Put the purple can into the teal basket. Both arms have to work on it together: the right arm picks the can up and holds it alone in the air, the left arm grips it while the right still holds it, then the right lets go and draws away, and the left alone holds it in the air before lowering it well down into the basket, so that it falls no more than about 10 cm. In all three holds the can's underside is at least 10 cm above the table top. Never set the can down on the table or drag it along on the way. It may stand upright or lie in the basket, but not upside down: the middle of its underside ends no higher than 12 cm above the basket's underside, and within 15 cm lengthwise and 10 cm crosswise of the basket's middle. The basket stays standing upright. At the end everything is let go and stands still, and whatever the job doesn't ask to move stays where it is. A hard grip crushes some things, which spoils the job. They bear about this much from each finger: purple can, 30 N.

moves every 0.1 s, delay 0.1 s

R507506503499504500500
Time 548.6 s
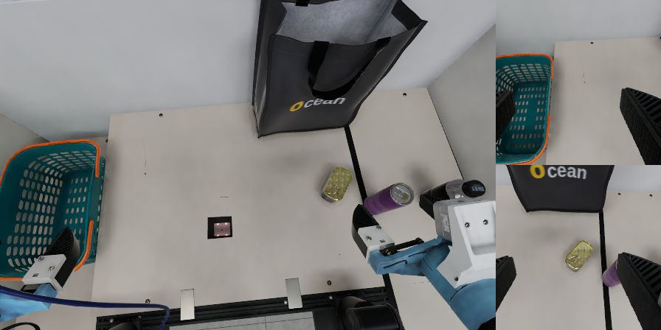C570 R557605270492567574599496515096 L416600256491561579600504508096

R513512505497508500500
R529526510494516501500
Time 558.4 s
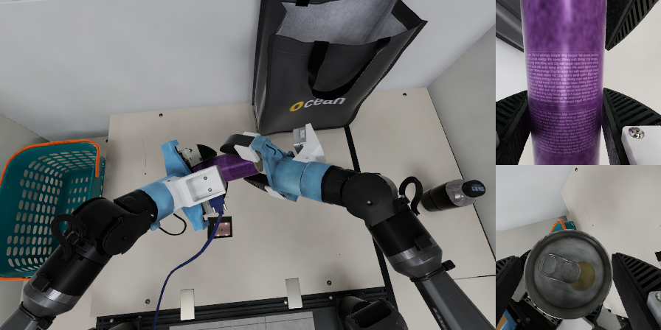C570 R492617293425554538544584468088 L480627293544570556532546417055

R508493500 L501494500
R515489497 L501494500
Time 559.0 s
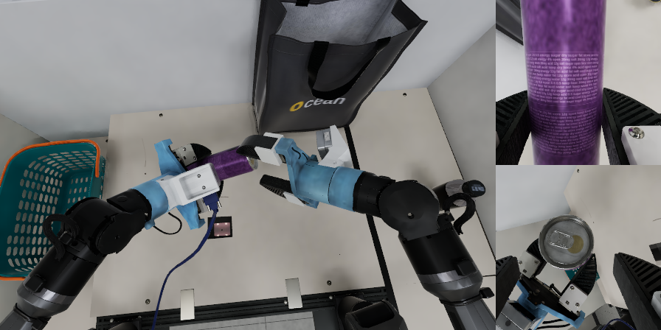C570 R504608287425553539544585469089 L474626295542570558537545419055

R547500482520494473500 L426502499493474493500
R547506486522494470500 L422503497493472492500
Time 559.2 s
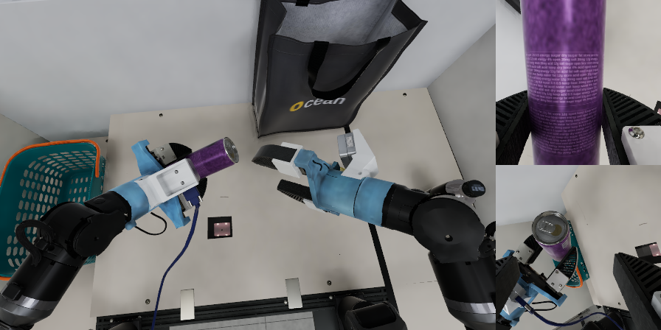C570 R509606284429556541552582478089 L465627295537571561547542422055

R544507491520495471500 L421505494493471491500
R541507493518496473500 L422505493493471491500
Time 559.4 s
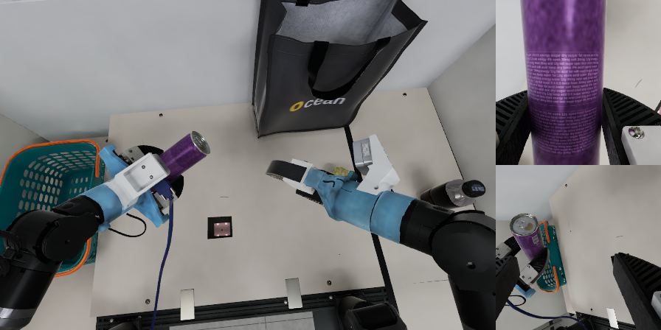C570 R516607281436562546565575490089 L451627294529572563561538430055

R532506497512497479500 L423505491493470491500
R524506499508498485500 L423505490493470490500
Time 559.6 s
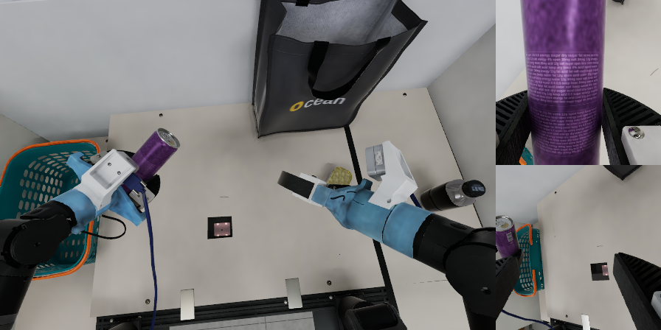C570 R521607279443565550575567498089 L437628293520573565574532440055

R515505501505500491500 L423505489493470490500
R509503503503500495500 L424505489493471490500
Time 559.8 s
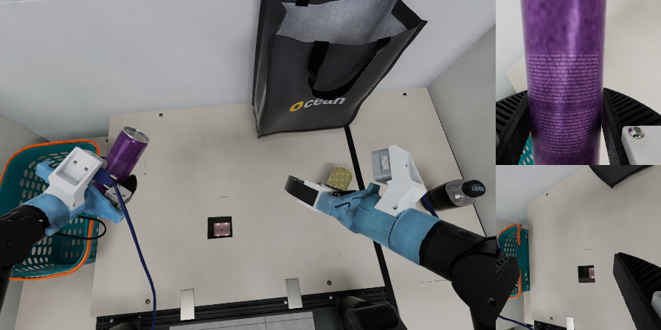C570 R525608278447567552579561502089 L420629291510576565587525457055

R506503504502501497500 L424506489494471490500
R504504504 L424507491494471490500
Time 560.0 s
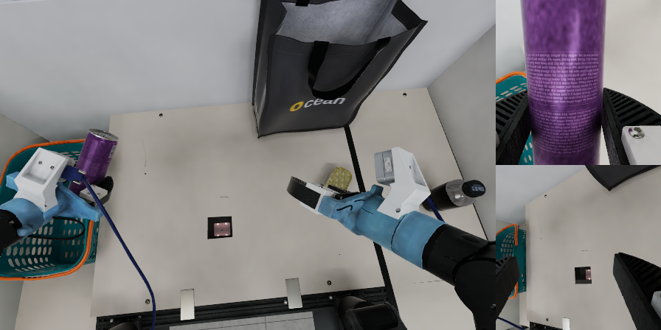C570 R525608278448567553580560503089 L410630289504577563593521468055

R504504504 L424511491494471490500
R504504504 L424515491494471490500
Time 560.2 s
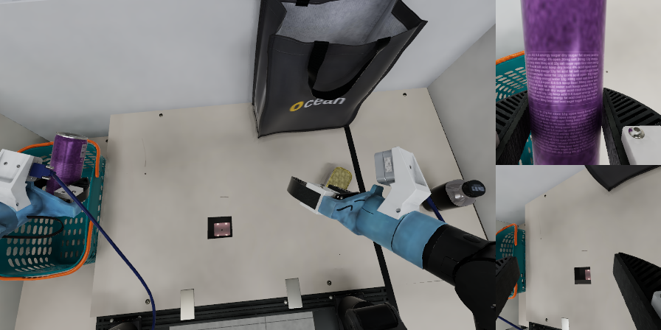C570 R526608278448567553580559503089 L393632287496580560598514488055

R503503504 L424519489495472491500
R502501504 L424522487495472491500
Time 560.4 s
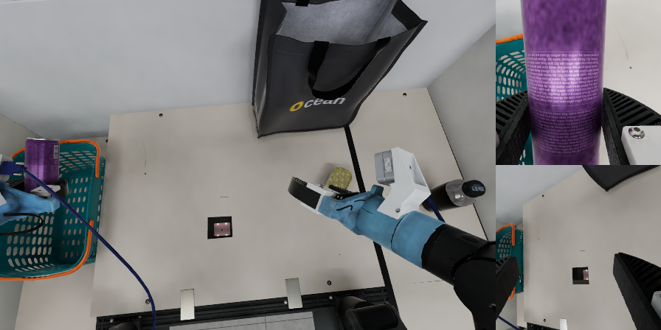C570 R526608279449568553581559503089 L384634285491582557599510501055

R501500503 L431523486496475492500
L438522486496477493500
